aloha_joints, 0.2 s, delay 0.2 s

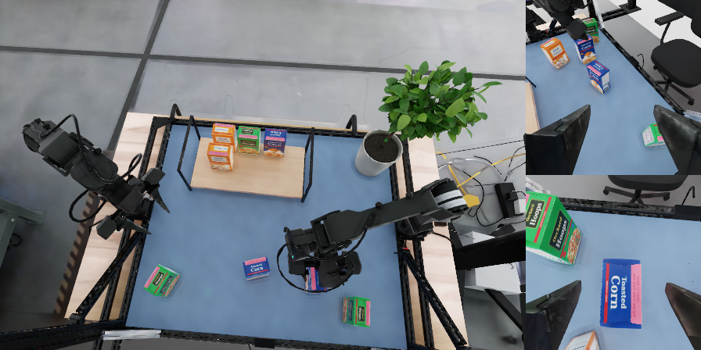R joints 18 105 84 -63 -29 -74, -194 -143 146, -50 -5 -86, -7 100 -2, 78. L joints -30 43 66 -62 0 0, -108 282 321, -40 -68 -61, -86 51 -1, 60. Camera -269 26 1016, 39 2 -92, 7 -100 2
[-0.519, 0.743, 1.157, -1.088, 0.006, 0.004, 0.75, 0.313, 1.835, 1.472, -1.093, -0.512, -1.284, 0.98]

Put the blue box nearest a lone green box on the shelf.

[-0.519, 0.743, 1.157, -1.088, 0.006, 0.004, 0.76, 0.311, 1.853, 1.354, -0.954, -0.518, -1.284, 0.76]
